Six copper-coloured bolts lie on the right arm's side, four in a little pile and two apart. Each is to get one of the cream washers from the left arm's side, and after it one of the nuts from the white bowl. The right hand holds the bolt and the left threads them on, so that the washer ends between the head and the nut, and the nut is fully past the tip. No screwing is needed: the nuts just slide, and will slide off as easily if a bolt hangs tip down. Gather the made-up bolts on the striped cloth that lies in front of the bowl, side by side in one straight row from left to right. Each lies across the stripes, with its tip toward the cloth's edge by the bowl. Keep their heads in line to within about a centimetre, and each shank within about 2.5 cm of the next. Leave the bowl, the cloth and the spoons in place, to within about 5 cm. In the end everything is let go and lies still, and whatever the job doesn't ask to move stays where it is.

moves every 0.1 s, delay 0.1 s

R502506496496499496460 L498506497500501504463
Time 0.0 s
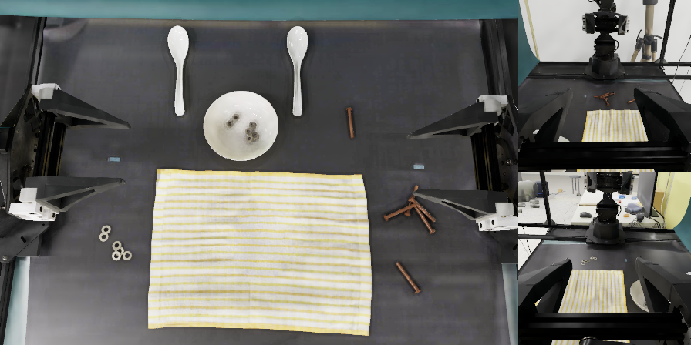C574 R548630291400503501500496600062 L466628294600498499499498400061

R505512492492497492460 L496512494500502509463
R507518488488496487471 L493519490501504514477
R508521484487495485490 L492521487501505515495
R509520483487496484500 L491519486501505515500
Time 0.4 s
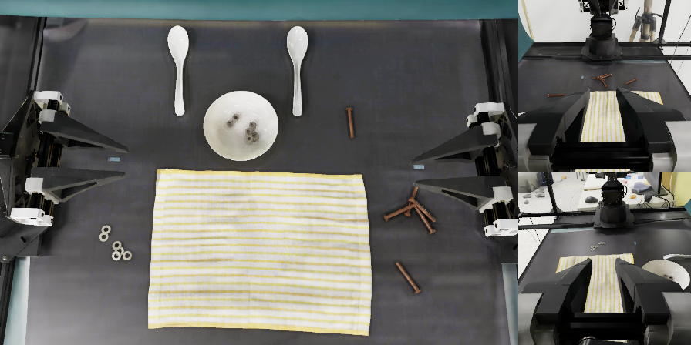C574 R550636289401515498499508600020 L464635292599511497497498400025

R508518482487496484500 L491518487501505516500
R508517483487497484500 L492517487502505516500
R508516483487498484500 L492517488502505516500
R508516483488499483500 L493518487502506516500
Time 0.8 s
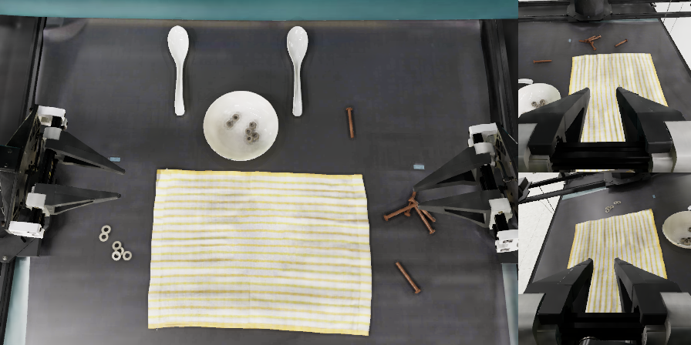C574 R553645284407535491500525597019 L460644288594533491491499400025

R507517483488499483500 L493518488502505516500
R507518483490499482500 L493520488502505516500
R507518484490501482500 L493520487502506516500
R507518484491502481500 L494520488503506516500
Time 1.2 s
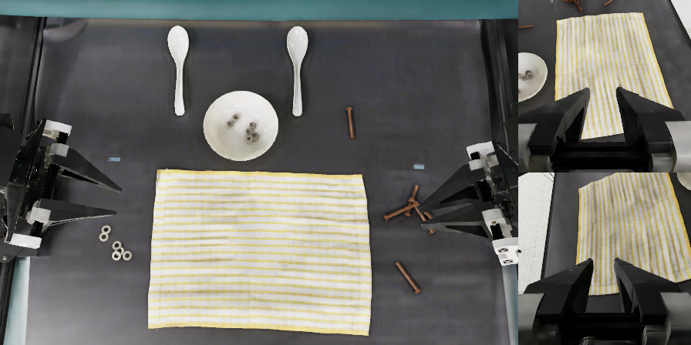C574 R557653279417553485509539592019 L456653284584552487485499401025

R506518484492502481500 L494520488503505516500
R506519485493503481500 L494520488503505516500
R506519485494504482500 L494520488503505516500
R506519485495504481500 L495521490504505516500
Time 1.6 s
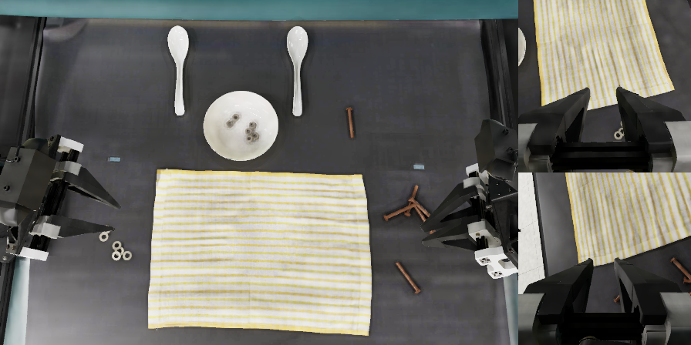C574 R561663273433572482527546584019 L453663280568571485479499402025

R506519485496505481500 L495521490504505516500
R506520487497507481500 L495521490504505516500
R506521487497506482500 L495521489504505516500
R505521488499507482500 L496521490505505515500
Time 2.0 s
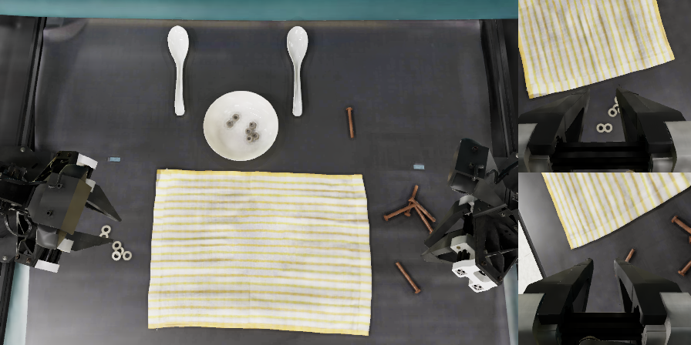C574 R563671270449584483544543579019 L450672277553584485474499403025

R504521488499508482500 L496522490505505515500
R504521488501509482500 L497522491505504515500
R504522489502510482500 L497522492505504515500
R504523490503510483500 L498522493505503515500
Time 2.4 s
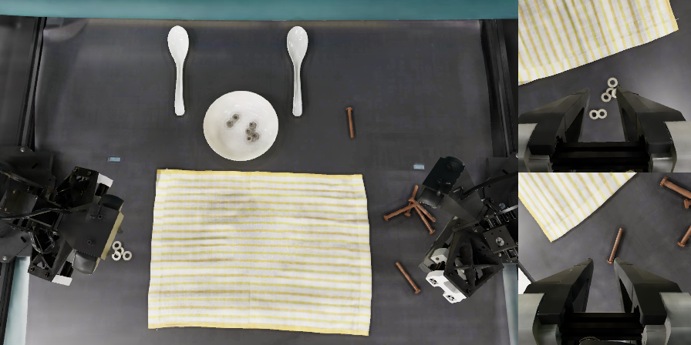C574 R566680266469594487563531571019 L447682275533594489469500405025

R504522490503510484500 L498521493505503515500
R501513493502506490500 L500512494503502509500
R501512495503505492500 L501510495503502508500
R500512496503506492500 L502510495503501507500
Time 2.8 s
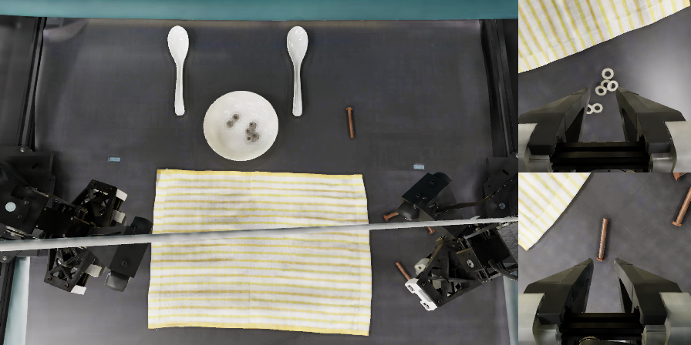C574 R568687264485599493576516563019 L445690274516599494466500406025

R501512495503506492500 L501511495503502508500
R499507496502503494500 L502506496502501505500
R499506496502502496500 L502504497501501503500
R499505497502502497500 L503504497501501502500
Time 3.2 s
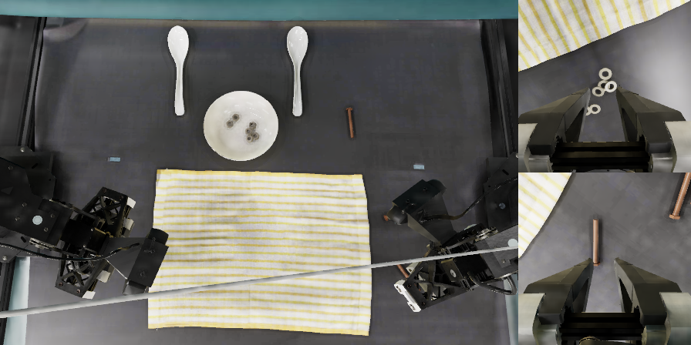C574 R568692264495600497583505556019 L444694273506600498465500406025

R499505497502502497500 L503504497501501503500
R499505497502502497500 L503504497501501502500
R499505497502502497500 L503504497501501502500
R498504497501501498500 L503503497501501502500
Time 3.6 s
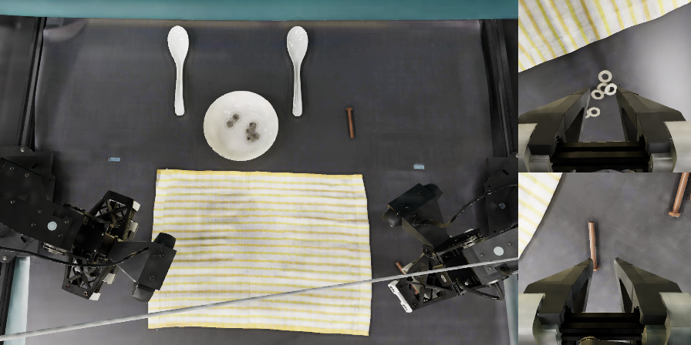C574 R568695263500600500585500552019 L444698273500600499465500406025

R498502498 L503500497
R498499498 L503497498
R498498498 L504496497
R498497498 L503496498
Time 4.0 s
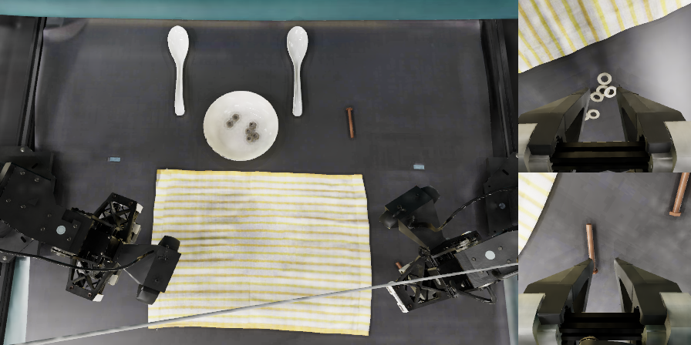C574 R569696263502600500586498552019 L444699273498600500465500406025

R498497498 L503496498
R498497498 L504495497
R500498499 L503496498
R500498499 L502497499
L501497499
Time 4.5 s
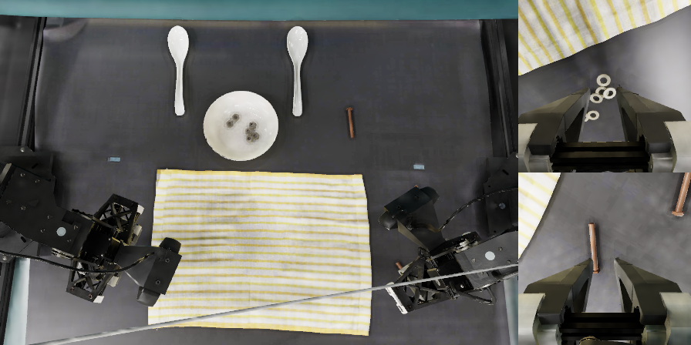C574 R568696263501600500585499552019 L445698272499600500464500407025

L501498500
hold
hold
hold
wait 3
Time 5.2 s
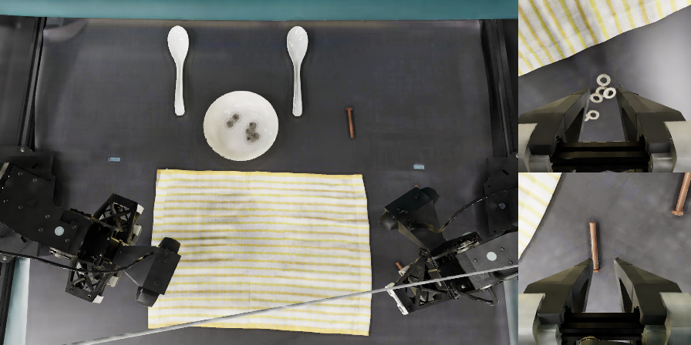C574 R568696263501600500585499552019 L445698272500600500464500407025

R496504497 L497504501
R493507495 L493508502500500501500
R496512497501499499500 L493510502
R501516500 L492511503
R503513501 L493509502
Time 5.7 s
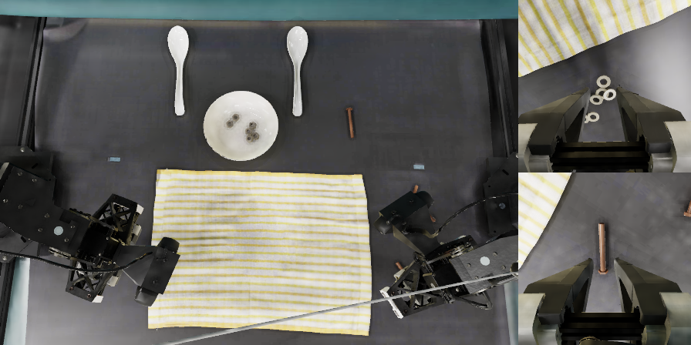C574 R566698261500600500585500553019 L445699272501600499464500407025

R504513502 L493510502
R506513503501500497500 L493511502
R506514503501501497500 L493513502501500503500
R506515503501501497500 L494513502
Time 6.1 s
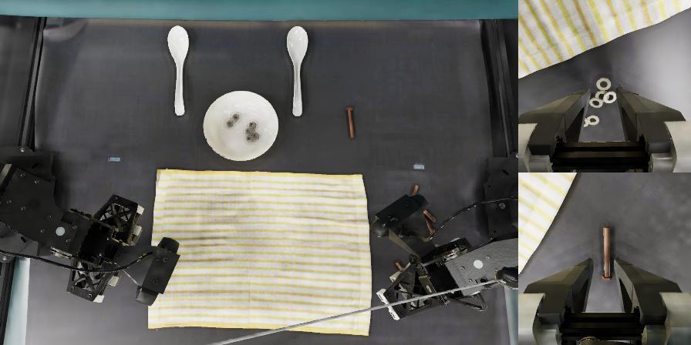C574 R565700261499600500584501554019 L445700272501600499464500407025

R507513503501500497500 L493512502
R505511502501500498500 L495511501
R503511502501501499500 L498510500500500501500
R503509502 L497508500
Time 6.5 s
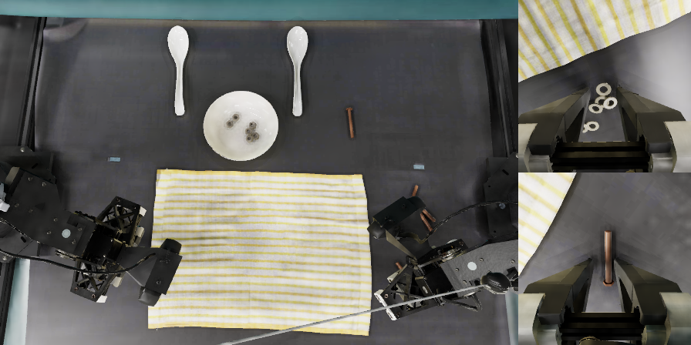C574 R565702261499600500584501554019 L445703272501600500464500407025

R505508503 L496506501
R506506504 L494505501
R507506504 L494505502
R506506503 L493505502
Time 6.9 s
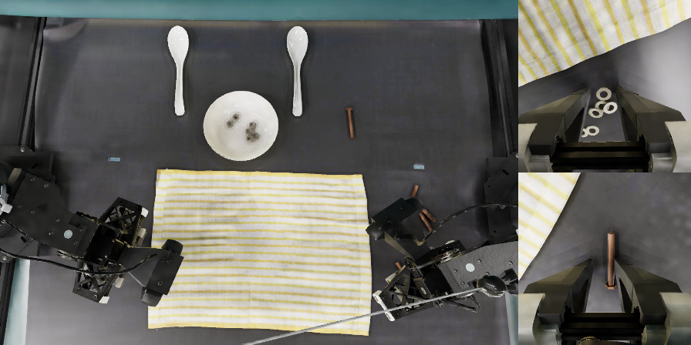C574 R564703260499600500585501553019 L446703272502600499464500407025

R507506504 L493505502
R506505503 L495504501
R506505503 L495504501
R506505503 L496504501
R505505503 L495504501
R505505503 L495504501
R506505503 L495504502
R505505503 L495504501
R505505503 L495504501
R506505503 L495504502
R505505503 L496504501
R505505503500500498481 L496504501501500501475
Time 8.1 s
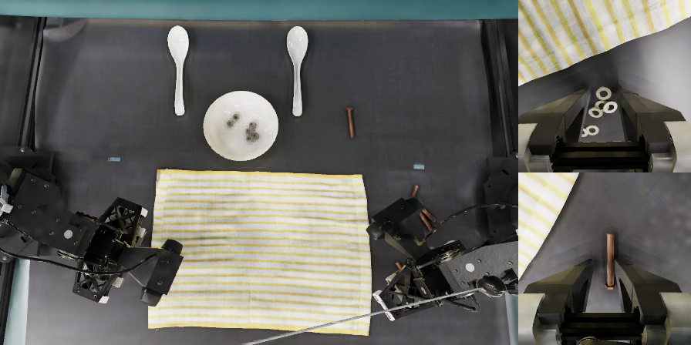C574 R564703260499600500585501553019 L445703272502600499464500407025

R505505503501500498481 L495504501501500502475
R505505503501500498493 L494504501500500502486
R505505503 L496503501500500501486
R505505503 L496503501500500501486
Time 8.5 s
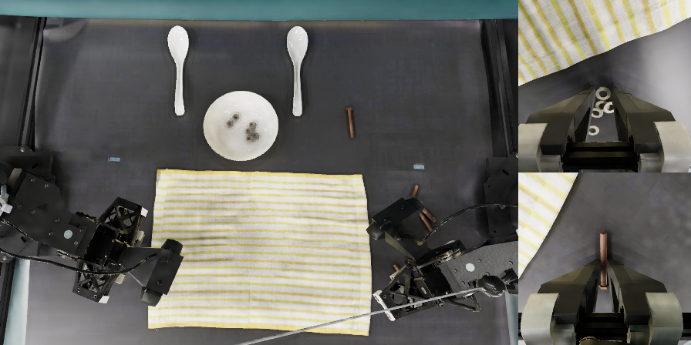C574 R565703260499600500585501553004 L446703272502600499464500407014

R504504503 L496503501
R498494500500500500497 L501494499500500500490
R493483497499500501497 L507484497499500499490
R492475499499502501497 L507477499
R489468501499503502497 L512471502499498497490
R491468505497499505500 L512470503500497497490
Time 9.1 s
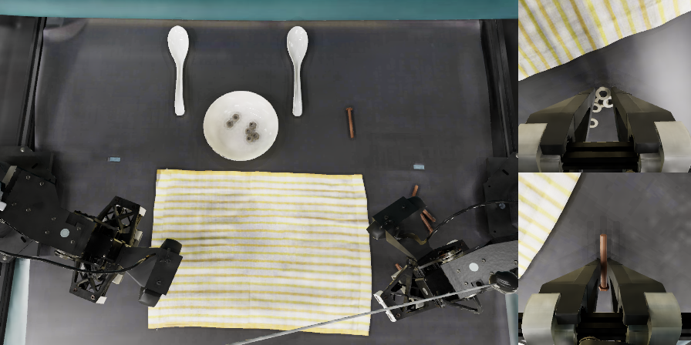C574 R564699260500600500585500553003 L445700272500600499464499407014

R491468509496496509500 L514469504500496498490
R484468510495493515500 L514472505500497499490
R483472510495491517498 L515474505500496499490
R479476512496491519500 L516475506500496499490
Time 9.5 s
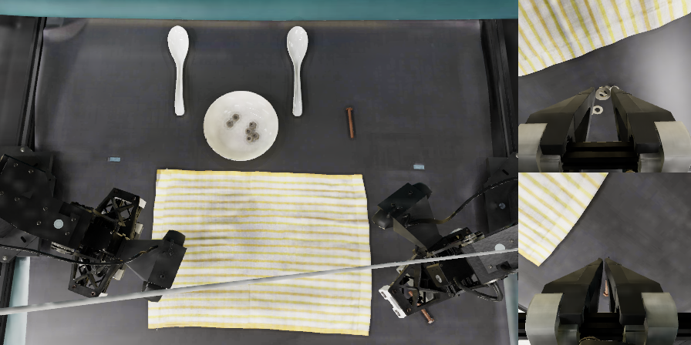C574 R561688262488599495580512559000 L448692273500600500467500405014

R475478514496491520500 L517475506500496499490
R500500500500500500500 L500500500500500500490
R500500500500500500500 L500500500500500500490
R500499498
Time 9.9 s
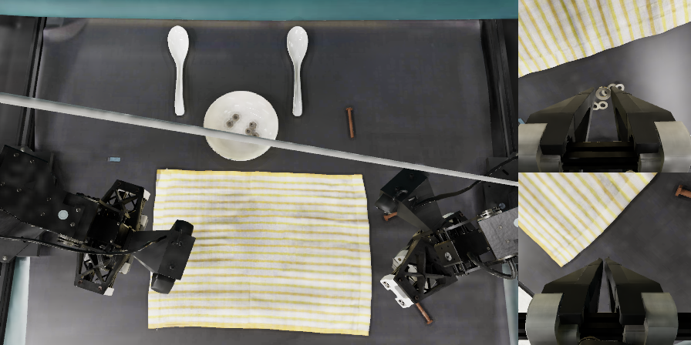C574 R557684265476597491574524563000 L450688275499600500470500405014

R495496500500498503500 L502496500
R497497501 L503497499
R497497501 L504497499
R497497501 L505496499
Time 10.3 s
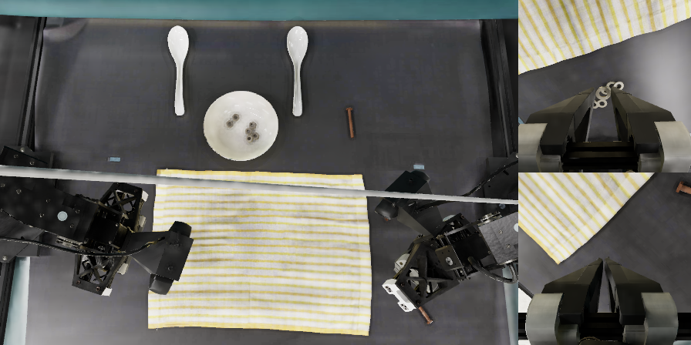C574 R557684264476597491572524565000 L449688275498600500470500405014

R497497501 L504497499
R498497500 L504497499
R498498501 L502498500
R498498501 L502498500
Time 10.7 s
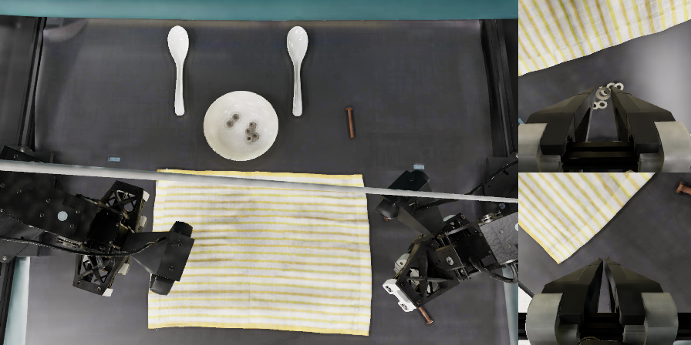C574 R557684264476597491572524565000 L450688274499600500470500405014

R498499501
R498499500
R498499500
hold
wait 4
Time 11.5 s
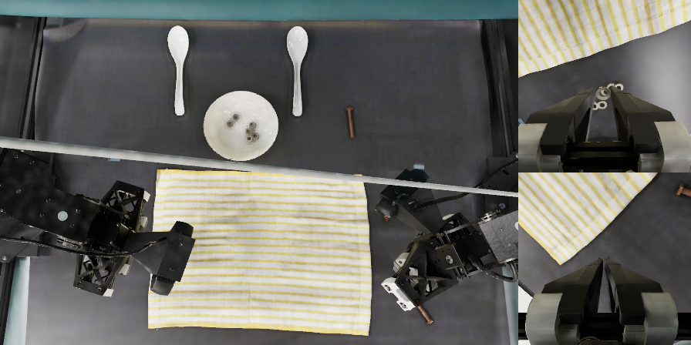C574 R556683264475596491572525565000 L450687274499600500470500405014

hold
R504500495499502497518
R509501489499504495518
R516504481500505492513
R522509475501504489500
R524513473502504488500
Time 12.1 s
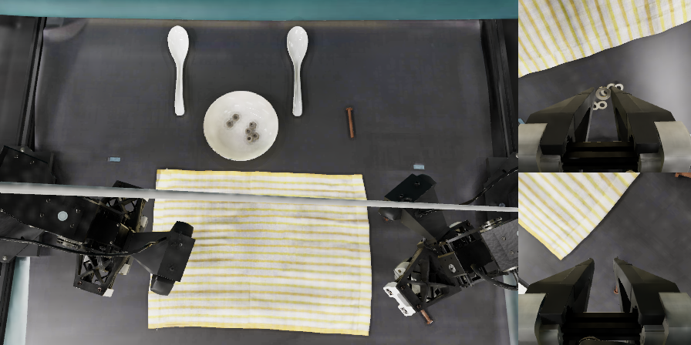C574 R559683261480598491577521560017 L450687274499600500470500405014

R523514474503505489500
R516511483502503492500
R513512486502502494500
R512513489503504494500
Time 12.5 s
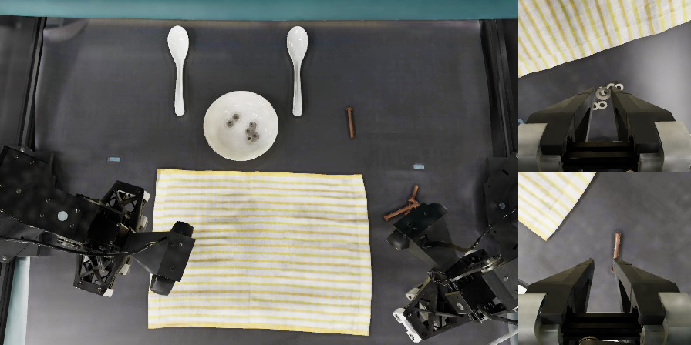C574 R565687253490599494583512555017 L450687274499600500470500405014

R513515489503504493500
R511512490503503495500
R508511494503503496500
R507511496502503496500
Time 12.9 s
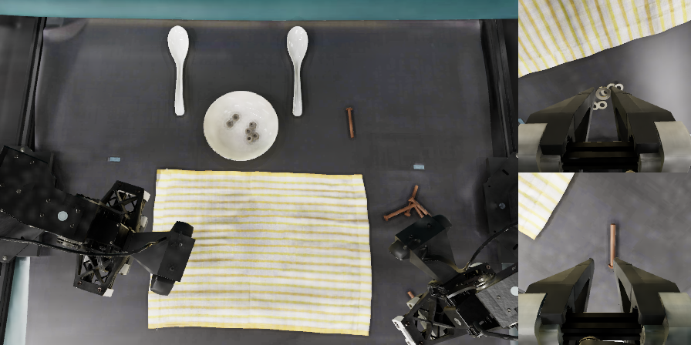C574 R567690250495600496586506551017 L450687274499600500470500405014

R506511497502503496500
R506511497502503497500
R506510496502503497500
R506509497502503497500
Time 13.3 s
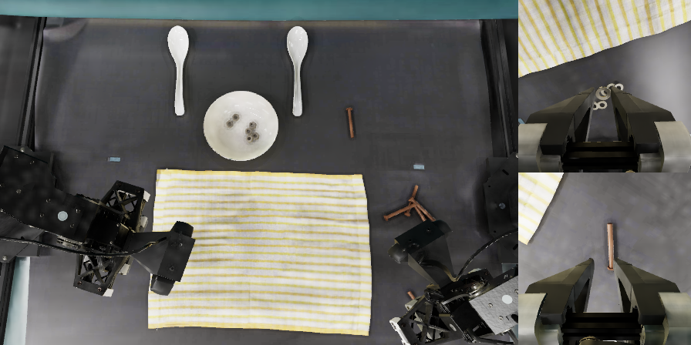C574 R568693249498600498588503547017 L450687274499600500470500405014

R505507498502502498500
R505505499
R504503498
R505503499
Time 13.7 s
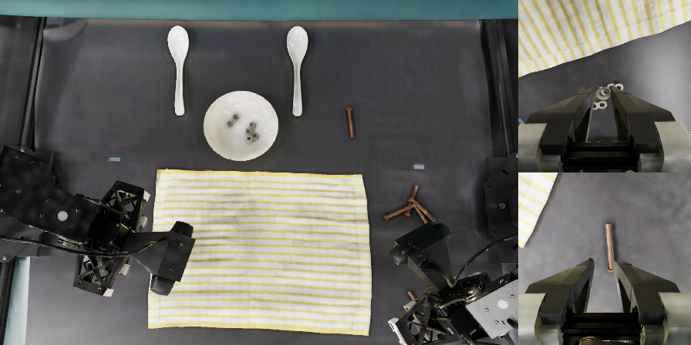C574 R568695249499600499589502545017 L450687274499600500470500405014

R505503499
R504502500
R504502500
R503502501
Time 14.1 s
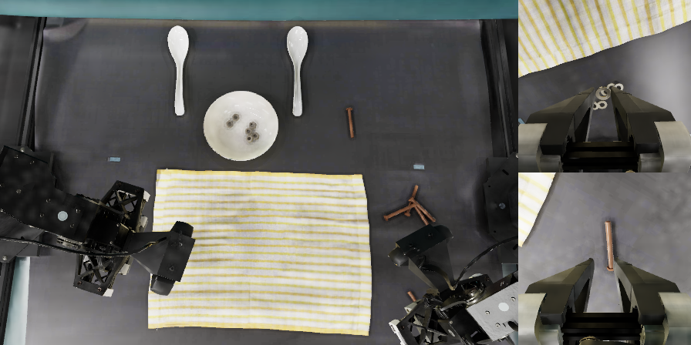C574 R568695248499600499589501545017 L450687274499600500470500405014

R502501501
hold
R502501501
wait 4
R503507506501498499500
R504511510501497498500
R503511511501498498500
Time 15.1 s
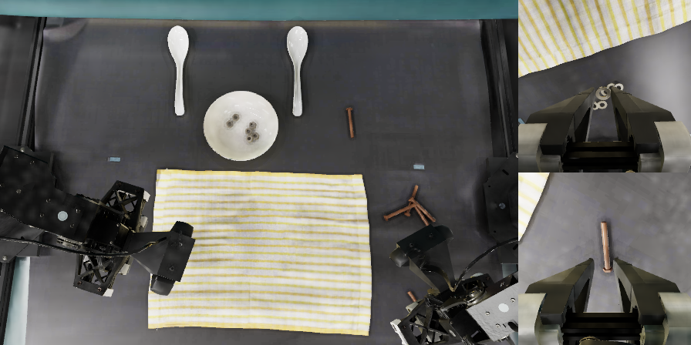C574 R570697249500600500588500547017 L450687274499600500470500405014

R501510508500498499500
R499511506
R498508503500499500500
R499507502
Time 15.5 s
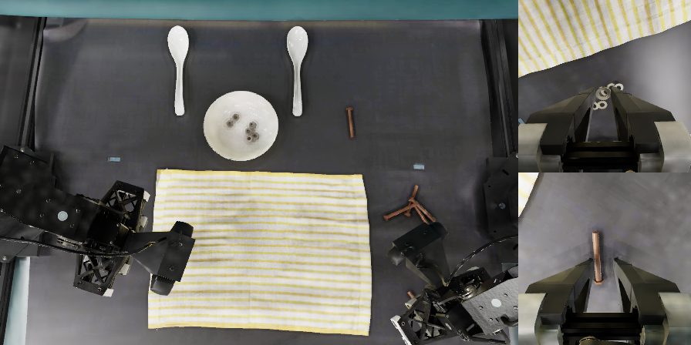C574 R571701251502600501587498550017 L450687274499600500470500405014

R499508502
R499506502
R497505500499499500500
R497504497499499501500
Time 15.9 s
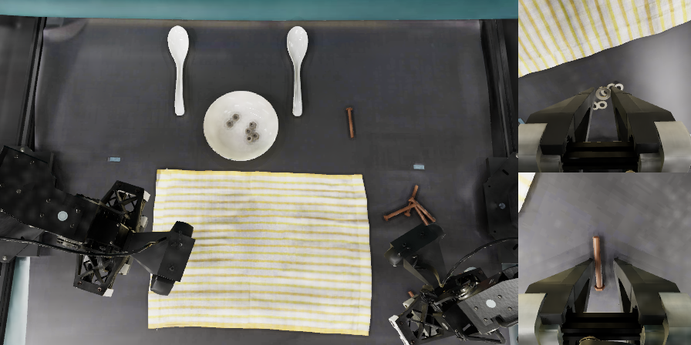C574 R571702251502600501586498550017 L450687274499600500470500405014

R497502496
R497501497
R497501498
R497501498
R497501498
R497501498
R497501498
R498501498
R498501498
R498501498
R497501498
R498501498
R497501498
R497501498
R497501499
R497501498499500501483
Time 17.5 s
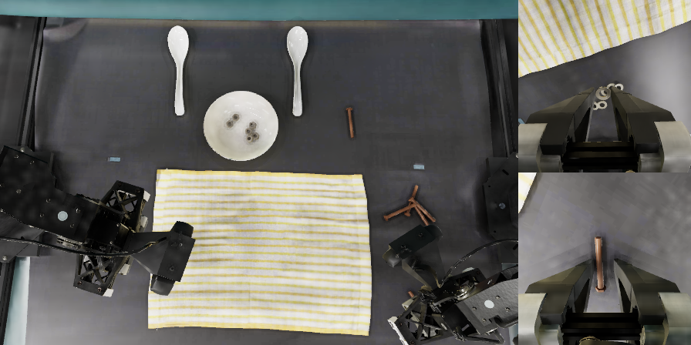C574 R570703251502600501586498551017 L450687274499600500470500405014

R498501499499500501483
R500501500500500500494
hold
hold
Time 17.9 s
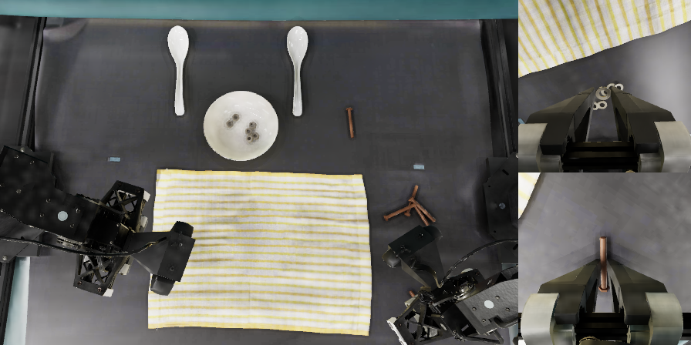C574 R570703250501600500586499551004 L450687274499600500470500405014

hold
R496494497499500501497 L506496503500498500490
R492486494498500502497 L512492505500496500490
R490477496498501502497 L515489506500495500490
R489469499498502503497 L515489507500496500490
R488464504496499506497 L515489507500496500490
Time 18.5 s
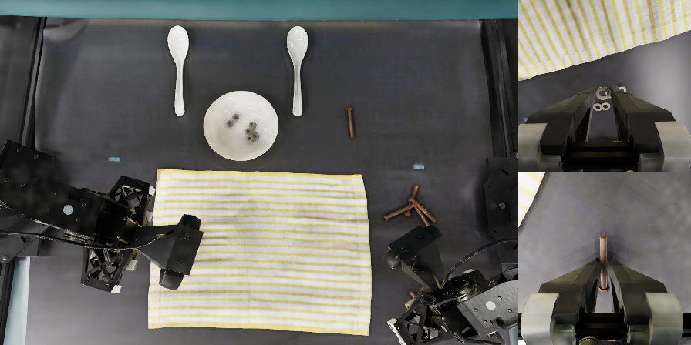C574 R569699250501600500586499551004 L455684276500600500474500404014

R486462509494496510497 L515490507500496501490
R480464512492492515497 L515489507500496501490
R478468514492490517497 L514490506500497501490
R474472516493491519497 L514490506500497501490
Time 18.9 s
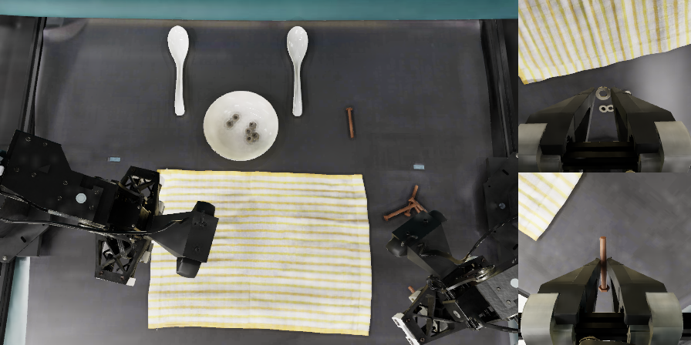C574 R565689252490599493581512557004 L459680278499600500478500403014

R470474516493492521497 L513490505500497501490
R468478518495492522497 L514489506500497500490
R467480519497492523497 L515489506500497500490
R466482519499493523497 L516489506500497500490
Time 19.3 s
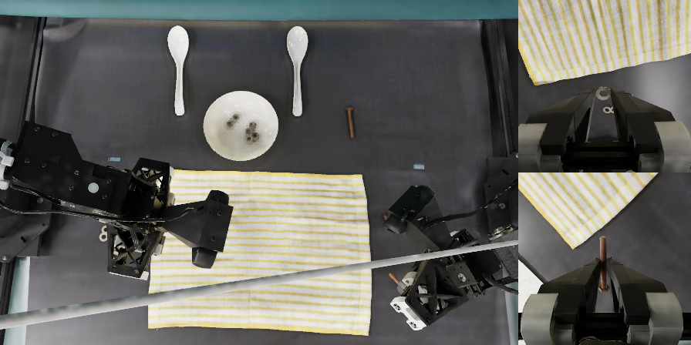C574 R556682258469594485568533566004 L464677279499600500481499402007

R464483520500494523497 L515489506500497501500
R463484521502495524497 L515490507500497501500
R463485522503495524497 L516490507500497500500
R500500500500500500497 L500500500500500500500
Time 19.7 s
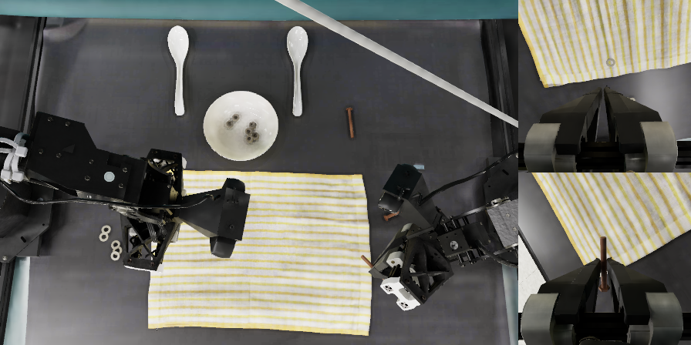C574 R544678264447583482550548572004 L469673281499600500484499401000

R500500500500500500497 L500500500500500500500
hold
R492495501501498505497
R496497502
